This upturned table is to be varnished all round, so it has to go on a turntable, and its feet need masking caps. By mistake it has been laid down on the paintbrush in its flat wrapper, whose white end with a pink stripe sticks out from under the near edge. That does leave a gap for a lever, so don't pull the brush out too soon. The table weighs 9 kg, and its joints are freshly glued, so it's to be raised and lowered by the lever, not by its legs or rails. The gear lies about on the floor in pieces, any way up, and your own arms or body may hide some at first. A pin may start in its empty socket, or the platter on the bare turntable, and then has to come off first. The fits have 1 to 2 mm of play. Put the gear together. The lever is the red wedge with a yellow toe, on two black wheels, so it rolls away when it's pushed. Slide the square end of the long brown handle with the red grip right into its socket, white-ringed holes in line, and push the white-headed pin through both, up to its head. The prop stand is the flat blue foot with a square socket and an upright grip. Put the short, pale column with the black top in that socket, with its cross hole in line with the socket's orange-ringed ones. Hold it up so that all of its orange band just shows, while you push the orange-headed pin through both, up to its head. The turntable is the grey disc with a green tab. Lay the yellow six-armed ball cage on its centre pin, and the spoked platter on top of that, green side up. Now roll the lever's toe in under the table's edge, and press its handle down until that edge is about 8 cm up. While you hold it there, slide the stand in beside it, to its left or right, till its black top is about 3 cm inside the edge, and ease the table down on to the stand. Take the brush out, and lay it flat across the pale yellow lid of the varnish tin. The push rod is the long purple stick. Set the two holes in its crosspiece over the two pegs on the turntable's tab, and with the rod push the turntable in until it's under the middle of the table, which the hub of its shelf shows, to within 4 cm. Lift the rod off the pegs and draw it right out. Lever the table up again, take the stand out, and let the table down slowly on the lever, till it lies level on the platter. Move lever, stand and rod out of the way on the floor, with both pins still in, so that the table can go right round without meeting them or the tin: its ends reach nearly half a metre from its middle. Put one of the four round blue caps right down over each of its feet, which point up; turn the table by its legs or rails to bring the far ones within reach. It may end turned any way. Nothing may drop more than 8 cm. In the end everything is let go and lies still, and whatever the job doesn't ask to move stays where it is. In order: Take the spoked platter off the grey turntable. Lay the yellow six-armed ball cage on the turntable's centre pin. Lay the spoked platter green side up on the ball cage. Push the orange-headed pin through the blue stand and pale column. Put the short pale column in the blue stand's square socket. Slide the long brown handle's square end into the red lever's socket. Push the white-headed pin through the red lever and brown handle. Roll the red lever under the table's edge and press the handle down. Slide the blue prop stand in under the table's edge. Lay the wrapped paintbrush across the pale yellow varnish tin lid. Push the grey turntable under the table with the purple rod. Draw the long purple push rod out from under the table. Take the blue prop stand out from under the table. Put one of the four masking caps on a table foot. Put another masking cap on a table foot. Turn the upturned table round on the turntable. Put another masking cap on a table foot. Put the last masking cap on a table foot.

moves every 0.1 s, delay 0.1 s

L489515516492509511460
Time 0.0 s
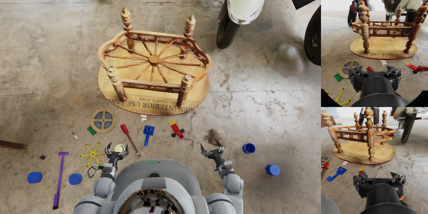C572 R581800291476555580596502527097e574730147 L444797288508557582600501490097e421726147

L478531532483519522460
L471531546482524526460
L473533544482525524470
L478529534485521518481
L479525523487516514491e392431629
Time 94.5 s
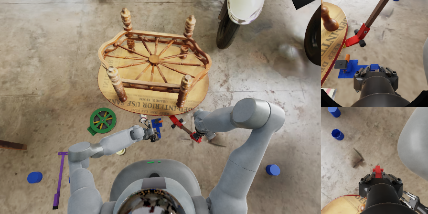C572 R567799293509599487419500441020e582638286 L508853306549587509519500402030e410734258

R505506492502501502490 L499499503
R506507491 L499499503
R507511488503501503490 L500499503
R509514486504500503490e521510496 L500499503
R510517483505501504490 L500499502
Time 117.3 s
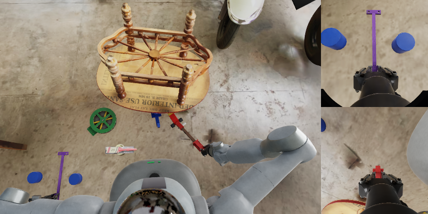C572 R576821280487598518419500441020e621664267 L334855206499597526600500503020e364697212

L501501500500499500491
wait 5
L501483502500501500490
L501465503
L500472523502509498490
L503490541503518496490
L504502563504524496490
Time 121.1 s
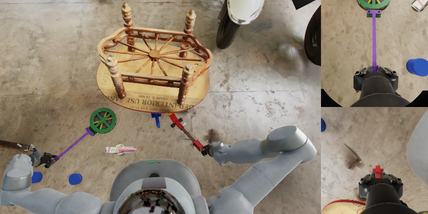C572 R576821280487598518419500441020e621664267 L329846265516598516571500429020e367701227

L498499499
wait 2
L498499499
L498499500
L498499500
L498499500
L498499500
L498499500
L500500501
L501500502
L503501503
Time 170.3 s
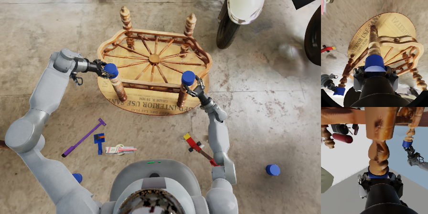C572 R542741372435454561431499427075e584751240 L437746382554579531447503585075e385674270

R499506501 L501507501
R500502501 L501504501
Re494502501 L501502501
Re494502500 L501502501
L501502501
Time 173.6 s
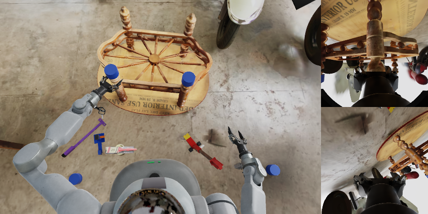C572 R628798306496548588418449524096e601729161 L441767384553526581416499555073e376701249

R551528462483520501500e497493490 L535499474500500499500
R551528462484521501500e498496494 L544499471500500499500
R550529462485520500500 L550499469500500499500
R551529462486521500500 L557498469499501499500
R552531461486522500500 L561497469499501498500e505513498
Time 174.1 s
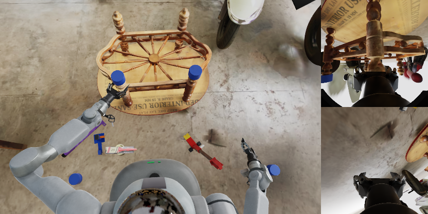C572 R654813286524571566436461565096e598729160 L455767373547526584413498549074e375703246

R552530461486523499500 L563496473500500498500e509519502
R552531461487523498500 L562496476500499498500
R550531462488523498500e503515522 L560495482500499498500
R551532460488524497500e506514526 L556495486501498499500
R551532461488523496500 L554497490500498499500
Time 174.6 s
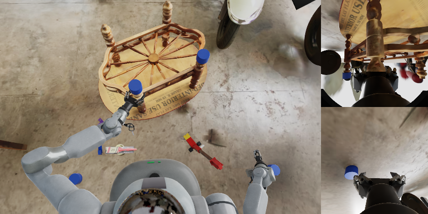C572 R681829265548581533469481593096e597737170 L481767363543526587411499545074e382711250

R550533462489523495500 L553498492500498499500
R551533460488523494500 L553497497500497499500
R550534459488524495500 L554498499500497499500e537528518
R530520475493514497500 L555497503500498499500e541527518
R510508490497504499500 L554497506500498499500
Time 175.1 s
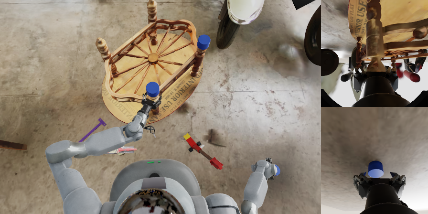C572 R703843247561580498505499600096e600744187 L506767362537526589408500538074e398722259

R502501497 L548497510501498500500
L542497512501497500500
R501499501 L534497514
L529496516500498500500
L522496516501497500500
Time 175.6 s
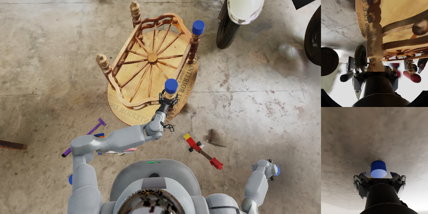C572 R704843246561579497505500600096e601745189 L527768366534526590406500535074e417730267

L520496514
L515498512501498500500
L511497512
L508496508
L504495506
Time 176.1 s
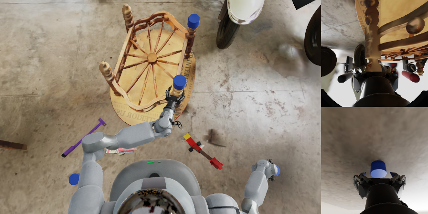C572 R704843246561579497505500600096e601744189 L535768370532526591405500533074e427731270

L502495504
L501495503
L501496502
L500496502
L500496502
L501496502
L501496502
L501496502
L501495502
L501495502
L500496502
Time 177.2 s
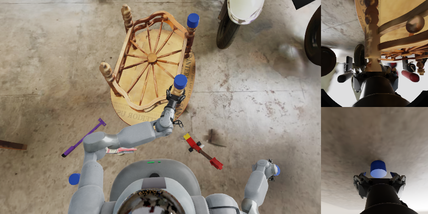C572 R704843246561579497505500600096e601744189 L535767371531526591405500532074e428731270

L500497501
L500497501
L500497501
L500497501
L501497501
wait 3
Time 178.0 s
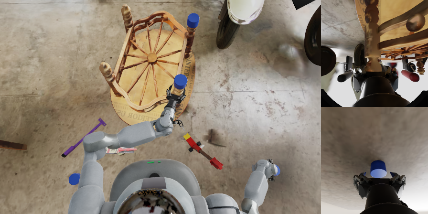C572 R704843246561579497505500600096e601744189 L535767371531525592405500532074e428731270

hold
L500500500499499500521
L500500500499499500521
L493493477500500500515
L486487455
L479489449
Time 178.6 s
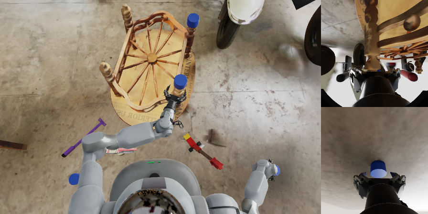C572 R704843246561579497505500600096e601744189 L531763365529525592405500530094e423730268

L476490455
L455494481500500500500
L442499500500499500500
L432502512
L433501513500498500500
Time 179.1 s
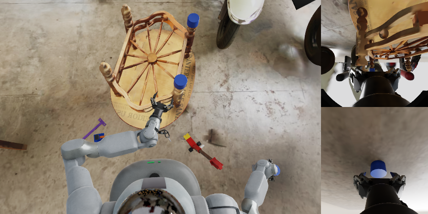C572 R704843246561579497505500600096e601744189 L508762357530526592405500531094e402726259

L431500514e458482472
L432499514500498500500e462482471
L430502514
L432503513500498500500
L428503515500497500500
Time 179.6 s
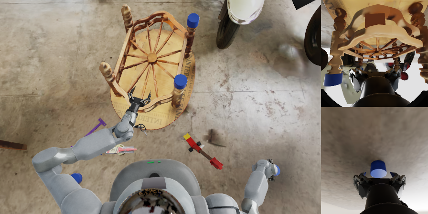C572 R704843246561579497505500600096e601744189 L474761365527525593404500528094e382715247

L428503515500497501500
L428503515500497501500
L428503515e484485478
L427503516500497501500e487488479
L426504515500496501500
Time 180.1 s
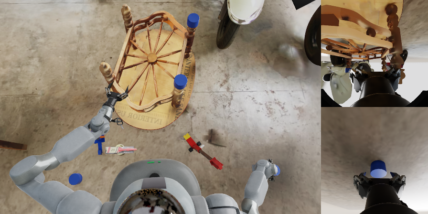C572 R704843246561579497505500600096e601744189 L440762373524525594403500525094e373706238

L442506519
L456508524
L478508531
L492509536
L502510536500499500479
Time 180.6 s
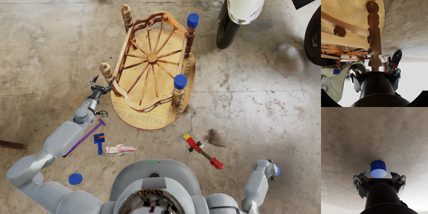C572 R704843246561579497505500600096e601744189 L423765387523525594403500523094e374707239

L502511535499499500479
L501509527500499500484
L500506520
L500505508
L501502501500501501500
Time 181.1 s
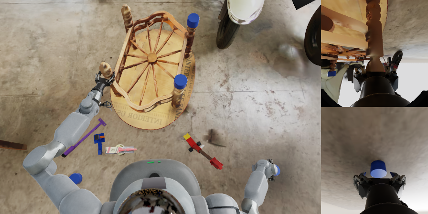C572 R704843246561579497505500600096e601744189 L425768398522525594402501522073e380712248

L504501493
L507501488499502501500
L512503482499503500500
L518504477499504500500e494502486
L526505472500505500500e493502484
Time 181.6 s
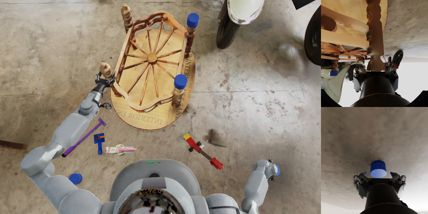C572 R704843246561579497505500600096e601744189 L427767393523525594403499524073e378711245

L532504468499506499500
L540505465499507499500
L547504462499508500500
L556504461499509499500
L562503461499510498500
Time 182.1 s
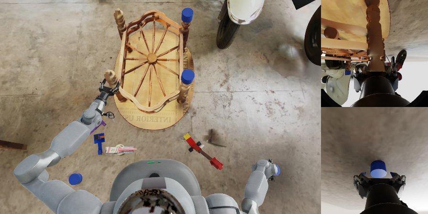C572 R704843246561579497505500600096e601744189 L437768379528526593404498529074e375710239

L500500500500500500500
L500500500500500500500
L492499504
L477498511501497502500
L475499512501496502500
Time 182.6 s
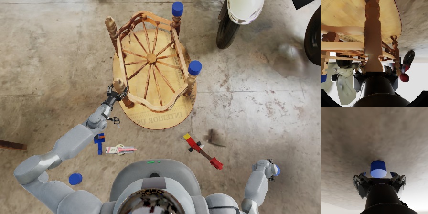C572 R704843246561579497505500600096e601744189 L446768375534526590406500535074e375710238

L480499508501496502500
L489499503
L497500500
L501500499
L504501497
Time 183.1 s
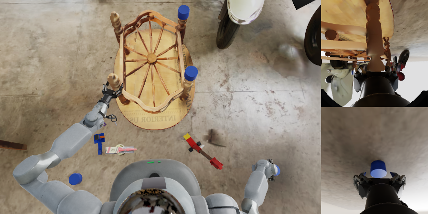C572 R704843246561579497505500600096e601744189 L440767378529525592405498531073e374709238

L508501495500502500500
L511502493
L516503489500503500500
L520504486500504500500
L526504484499505500500
